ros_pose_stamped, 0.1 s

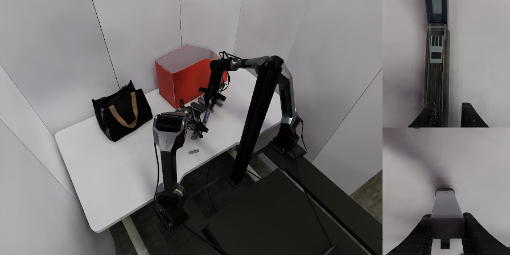R 339 -116 102, -14 27 -95, -92 -40 2, 23. L 272 3 71, 17 -41 -90, -91 -41 1, 19. Camera -331 437 992, 53 -35 -78, -55 -84 0
right_pose: {position: {x: 0.3388, y: -0.1161, z: 0.1024}, orientation: {x: -0.825, y: 0.543, z: 0.136, w: 0.077}}
right_gripper: {position: 0.0227}
left_pose: {position: {x: 0.2717, y: 0.0033, z: 0.0711}, orientation: {x: 0.817, y: -0.530, z: 0.189, w: 0.128}}
left_gripper: {position: 0.0187}

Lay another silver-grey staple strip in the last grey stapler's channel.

right_gripper: {position: 0.0171}
left_pose: {position: {x: 0.2861, y: 0.0199, z: 0.0704}, orientation: {x: 0.848, y: -0.490, z: 0.165, w: 0.121}}
left_gripper: {position: 0.0237}
